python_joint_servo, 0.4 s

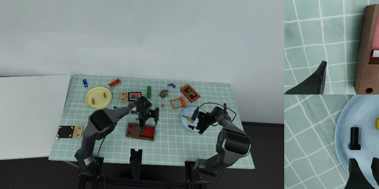R joints -15 91 -43 15 45 -92, 252 -322 62, 8 16 -98, 89 -45 0, 24. L joints -46 114 -80 0 60 47, 263 21 62, 0 0 -100, -99 11 0, 100. Camera -141 30 1025, 53 1 -85, 6 -100 3
right.servo_j([-0.257, 1.582, -0.751, 0.270, 0.785, -1.610])
right.gripper.move(0.024)
left.servo_j([-0.806, 1.982, -1.390, 0.009, 1.042, 0.820])
left.gripper.move(0.100)

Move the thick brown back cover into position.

left.servo_j([-0.875, 1.969, -1.368, 0.010, 1.035, 0.752])
